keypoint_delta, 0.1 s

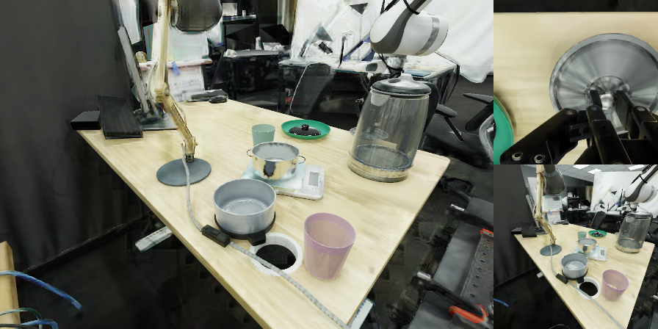R 407 284 760, -9 99 -9, 67 -1 -74, 22. Camera 340, -1 48 88, 100 1 0

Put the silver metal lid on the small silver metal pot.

R499480500513500482483501515
